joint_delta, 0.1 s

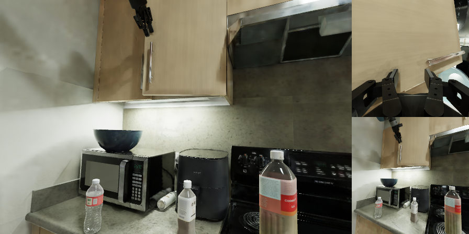R joints -203 -82 116 -172 -73 75, 658 -60 895, 76 -2 -65, -65 1 -76, 45. Camera -27 -488 412, 93 37 8, 36 -93 3

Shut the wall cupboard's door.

R549567418503448549501
